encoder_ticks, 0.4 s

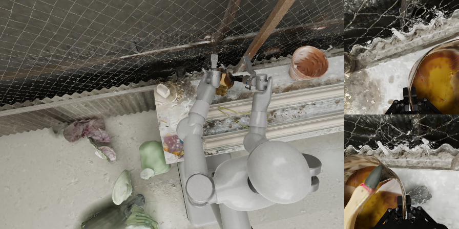R joints 38 -11 21 -71 -51 64 52, 626 -180 136, 56 28 -78, 17 -96 -23, 5. L joints -71 -8 71 -30 -95 51 34, 637 -29 136, 42 -14 -90, -24 -97 4, 5. Camera 98 322 1357, 27 -5 -96, -17 -99 1
2481,1925,2291,1245,1472,2775,2643,5,1237,1952,2856,1707,968,2633,2434,5

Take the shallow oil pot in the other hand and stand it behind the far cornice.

2479,1926,2288,1242,1473,2774,2644,0,1237,1953,2857,1708,969,2632,2430,20
